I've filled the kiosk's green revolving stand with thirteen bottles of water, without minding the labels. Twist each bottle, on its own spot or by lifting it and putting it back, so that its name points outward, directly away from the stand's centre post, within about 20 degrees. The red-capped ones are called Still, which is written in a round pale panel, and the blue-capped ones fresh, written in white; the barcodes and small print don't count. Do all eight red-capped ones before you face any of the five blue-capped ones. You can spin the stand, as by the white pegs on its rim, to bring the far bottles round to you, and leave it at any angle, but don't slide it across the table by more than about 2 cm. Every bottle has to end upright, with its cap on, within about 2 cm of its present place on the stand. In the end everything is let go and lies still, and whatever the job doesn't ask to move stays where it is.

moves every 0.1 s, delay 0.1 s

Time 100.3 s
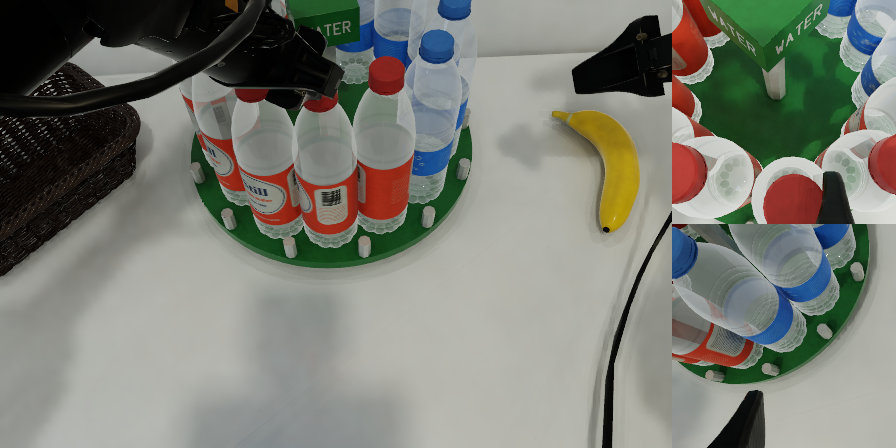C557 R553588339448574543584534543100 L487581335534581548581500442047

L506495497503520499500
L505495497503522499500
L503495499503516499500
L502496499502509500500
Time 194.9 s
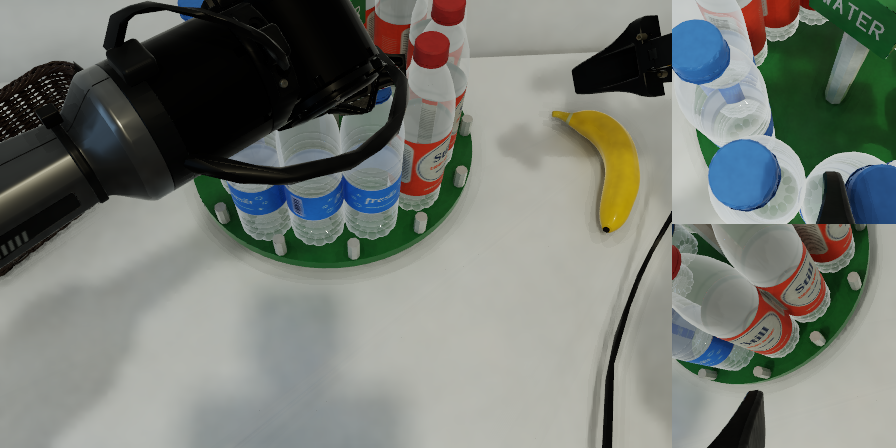C557 R553588339448574543584534543100 L489587338496576564600500506046

L498502499500498501472
L498502499499499501485
L499502499499499501490
L499502499499500501490
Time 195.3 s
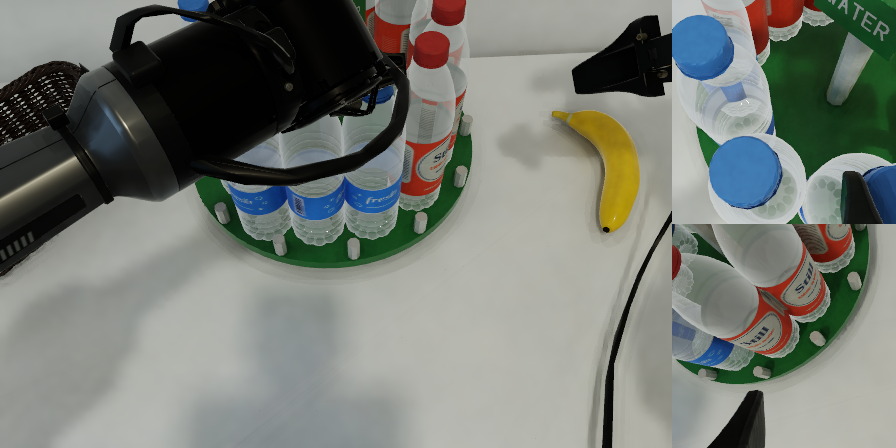C557 R553588339448574543584534543100 L488587338495576565600500508030

L499502499499500501490
L500489504502504501490
L502475508504508501490
L504472508504516501490
L504470507505522499490
L504470507506525497490
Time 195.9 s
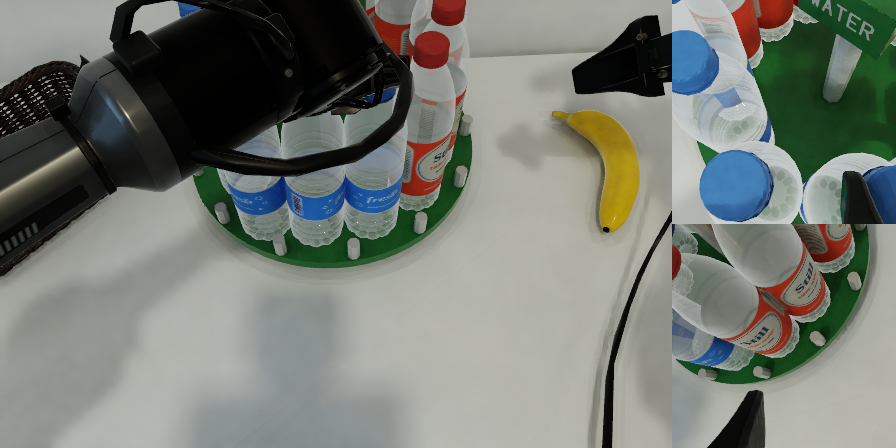C557 R553588339448574543584534543100 L490587339500578562600504495030

L504470507507526496490
L505471506508527495490
L505471505509527495490
L506471504510527495490
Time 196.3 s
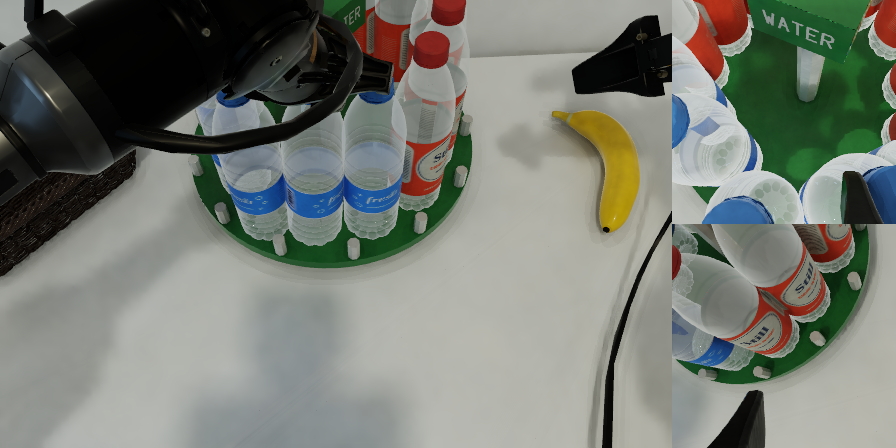C557 R553588339448574543584534543100 L490587339517580558595503469030

L506470503510526494490
L507469503510526494490
L506469503510526494490
L506468503511525494490
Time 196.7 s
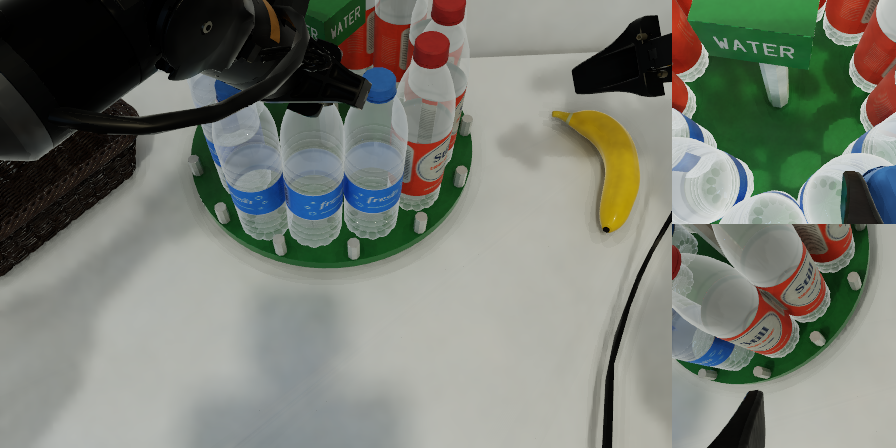C557 R553588339448574543584534543100 L490587339532581550583501444030

L505468503511525493490
L505468503510524493490
L504469503510524494490
L505471502509523494490
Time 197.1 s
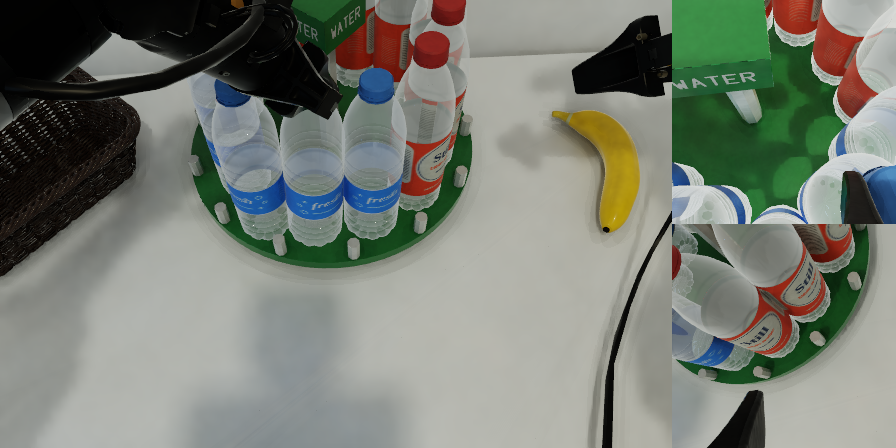C557 R553588339448574543584534543100 L490587338546580538565499424030

L506472502508524494490
L506473502508524494490
L506473501508524494490
L506474500507524493490
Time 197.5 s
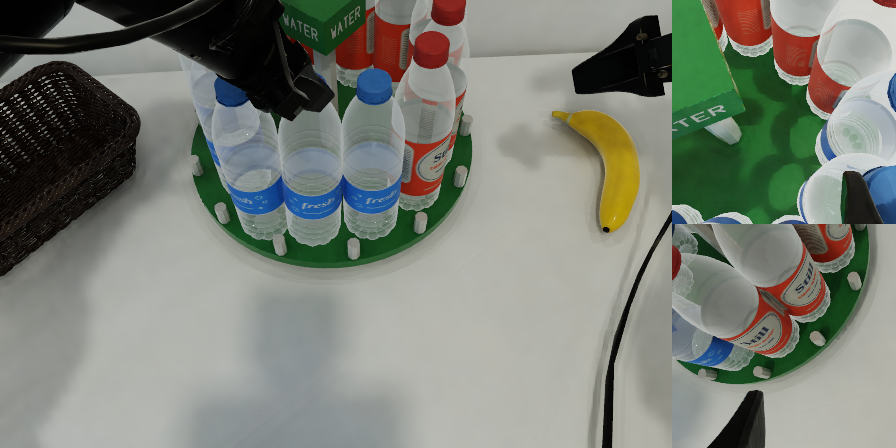C557 R553588339448574543584534543100 L490587337555580524541499409030

L507474499506524493490
L507474499506516493490
L506474499506507493490
L506482500506505493490
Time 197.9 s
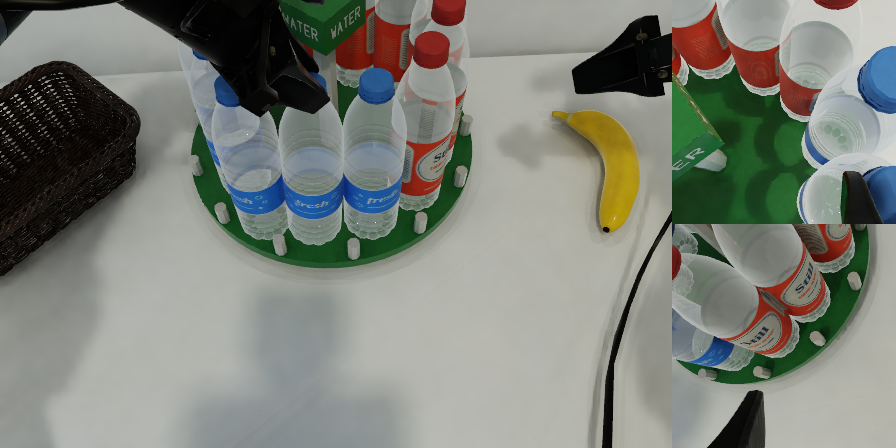C557 R553588339448574543584534543100 L490587337559580511522498402030

L505490501506506493490
L503499499505506496518
L500505497503504498518
L500491498503494497512
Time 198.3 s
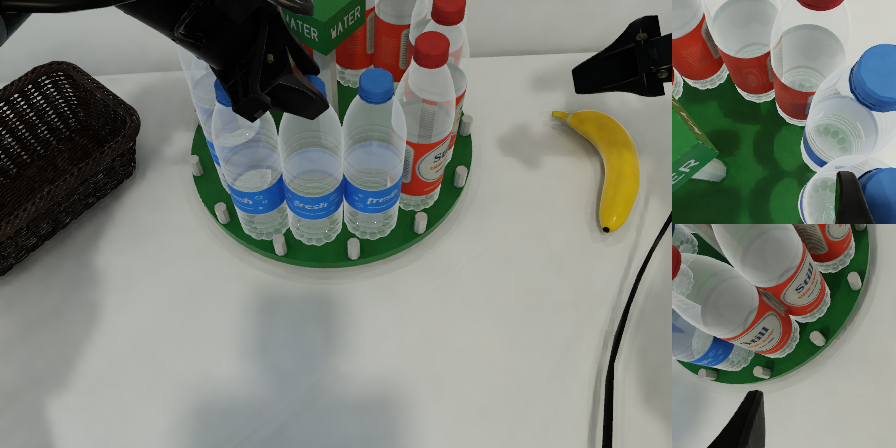C557 R553588339448574543584534543100 L490588336561579509515500401046

L500475500504484494500
L495465499506477492540
L490465496507475491540
L479472490506477492538
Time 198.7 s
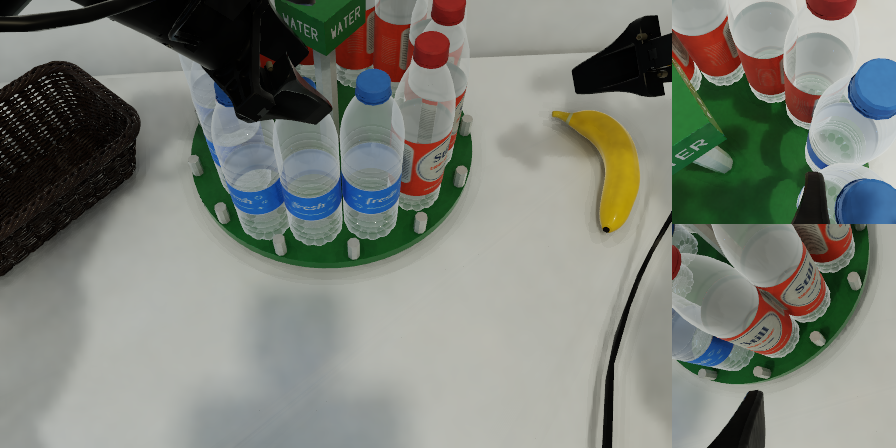C557 R553588339448574543584534543100 L489582335562575524534502406081

L471476486506479493519
L468480485505482494507
L469482488505483494500
L474485491505484495500
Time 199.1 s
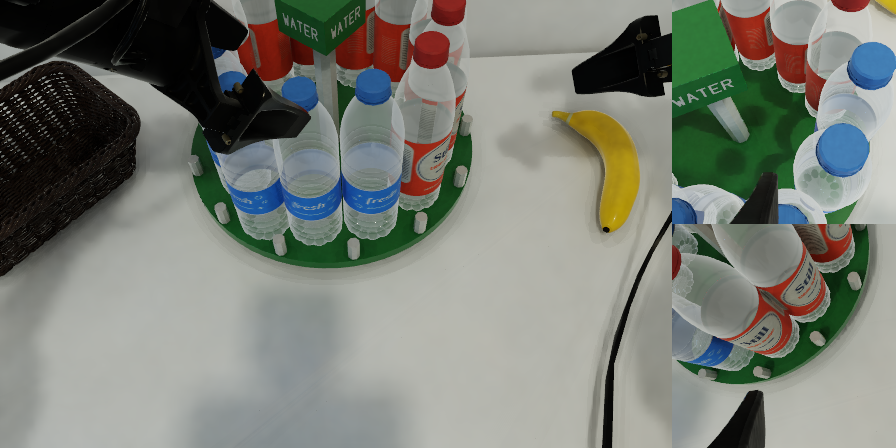C557 R553588339448574543584534543100 L480576329559571539552504415099

L478487493505486495500
L482488495504488496500
L485489497504490496500
L487490498504490496500
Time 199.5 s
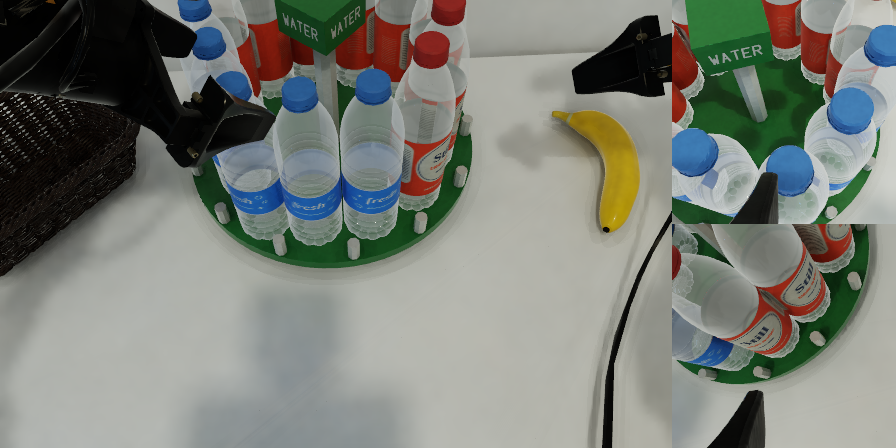C557 R553588339448574543584534543100 L474574326556568547562504422099

L489491498504489496500
L489491499504489496500
L490491499504489496500
L491491498505489496500
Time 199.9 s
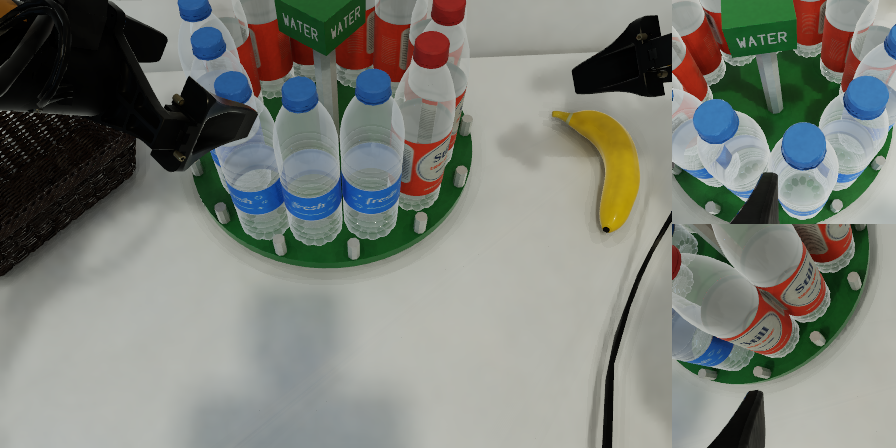C557 R553588339448574543584534543100 L470573325551566554570504429099

L494492498504491496500
L496492500504494497500
L498493501503497497500
L499493501503499498500
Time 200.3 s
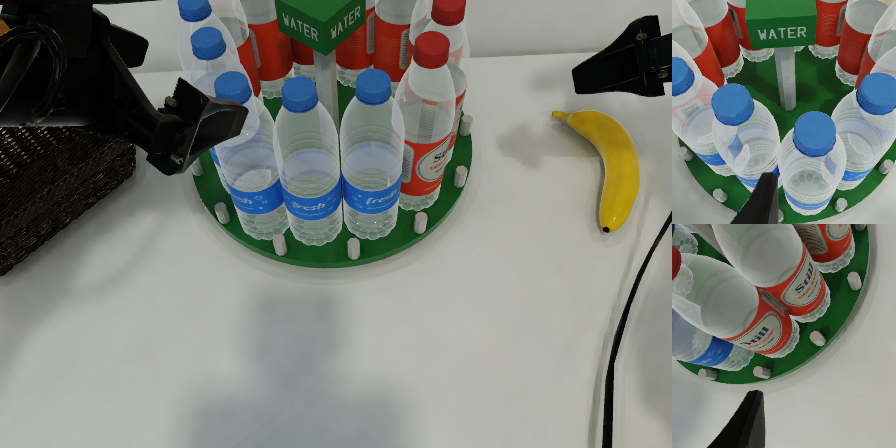C557 R553588339448574543584534543100 L469572325548565559575504434099

L500494501503499498500
L500493501503499498500
L500495501502499498500
L500496500
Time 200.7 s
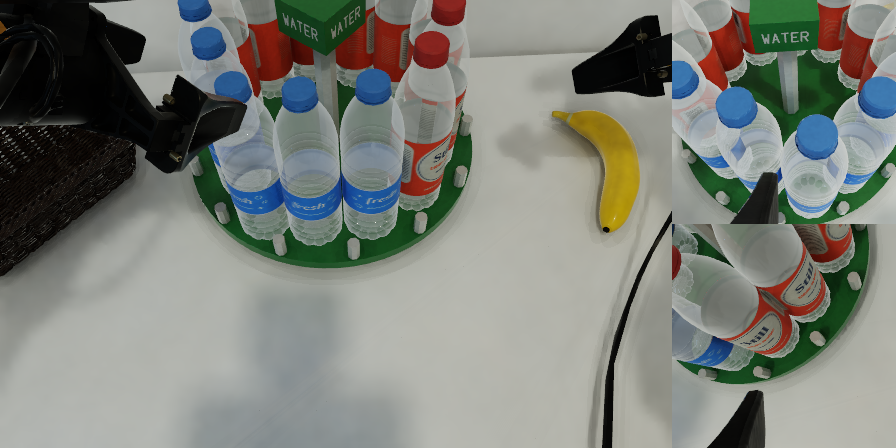C557 R553588339448574543584534543100 L469571325549563560575505434099

L500498500
hold
hold
hold
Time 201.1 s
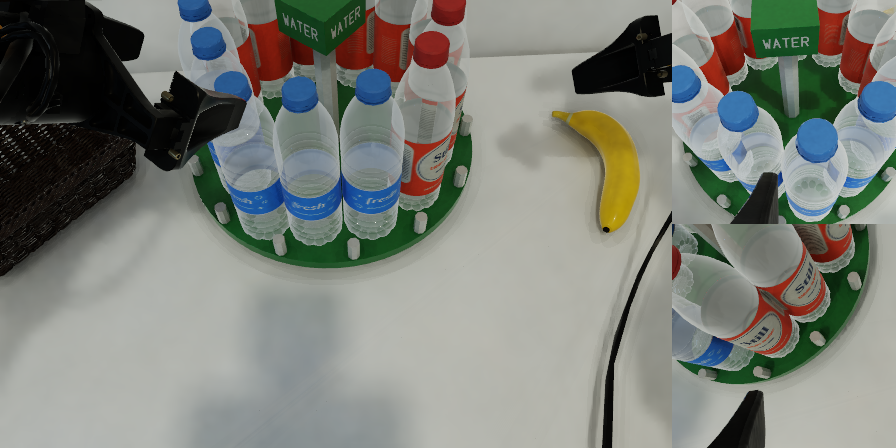C557 R553588339448574543584534543100 L469571325549563560575504434099

hold
hold
hold
hold
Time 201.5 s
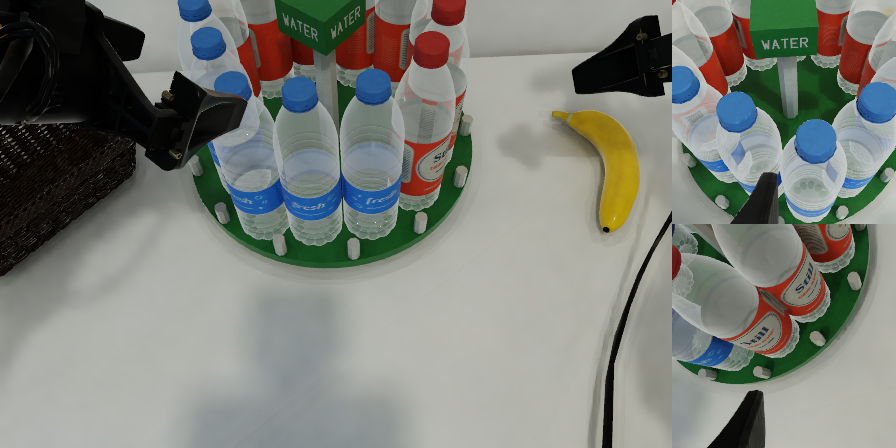C557 R553588339448574543584534543100 L469570325549563560575504434099

hold
hold
hold
hold
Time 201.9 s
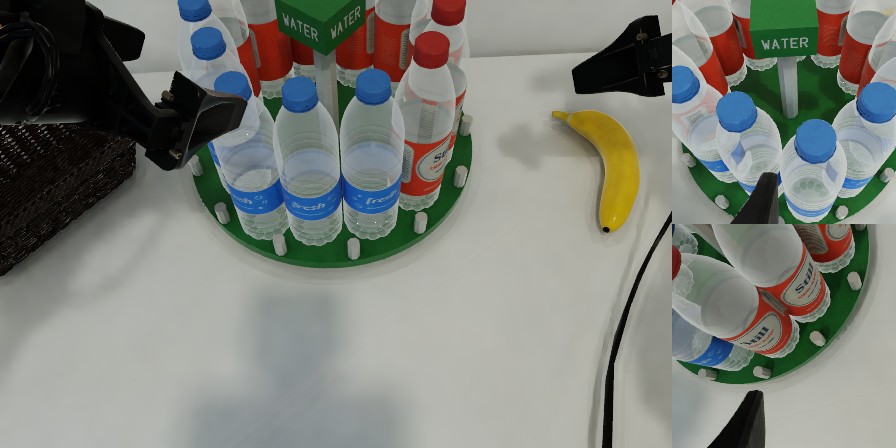C557 R553588339448574543584534543100 L469571325549563560575504434099

hold
hold
hold
hold
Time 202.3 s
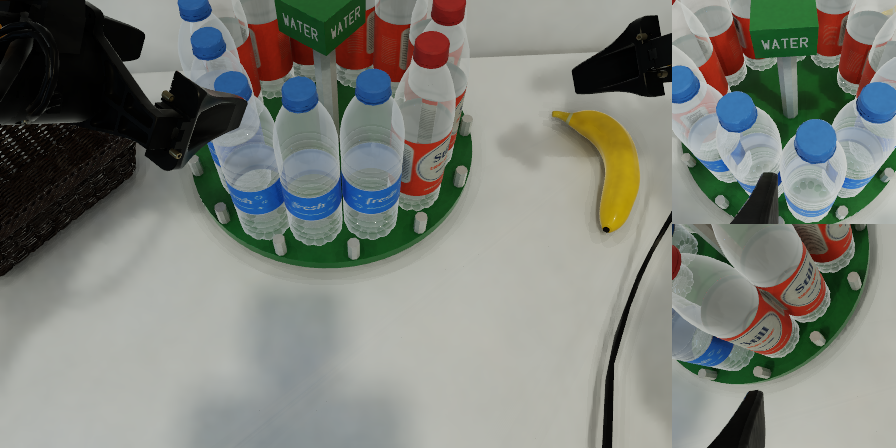C557 R553588339448574543584534543100 L469571325549563560575504434099

done
